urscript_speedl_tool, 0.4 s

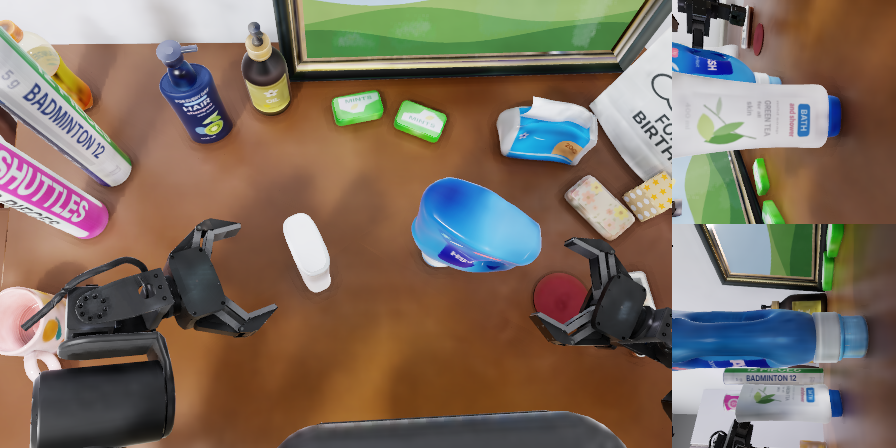R 275 661 112, -86 -1 50, -50 -1 -86, 107. L -92 634 116, 78 50 37, -43 0 90, 107. Camera 827, 0 97 26, 100 0 0

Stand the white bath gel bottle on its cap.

halt
